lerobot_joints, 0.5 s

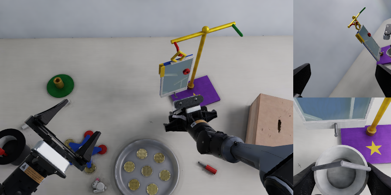R joints 30 105 -41 40 -19 -27, 367 -104 73, 69 22 -69, 30 -95 0, 70. L joints -12 43 -15 51 -31 -5, 235 161 303, 82 -57 -3, -44 -61 -66, 99. Camera 2 -2 862, 47 2 -88, 2 -100 -1
{"right_j1.pos": 29.9, "right_j2.pos": 105.0, "right_j3.pos": -41.0, "right_j4.pos": 40.5, "right_j5.pos": -18.6, "right_j6.pos": -26.6, "right_grip.pos": 70, "left_j1.pos": -11.9, "left_j2.pos": 42.9, "left_j3.pos": -14.5, "left_j4.pos": 50.5, "left_j5.pos": -31.3, "left_j6.pos": -5.2, "left_grip.pos": 100}

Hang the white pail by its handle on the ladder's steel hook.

{"right_j1.pos": 28.6, "right_j2.pos": 107.0, "right_j3.pos": -43.2, "right_j4.pos": 33.3, "right_j5.pos": -15.1, "right_j6.pos": -23.7, "right_grip.pos": 54, "left_j1.pos": -11.9, "left_j2.pos": 42.9, "left_j3.pos": -14.5, "left_j4.pos": 50.5, "left_j5.pos": -31.3, "left_j6.pos": -5.2, "left_grip.pos": 100}
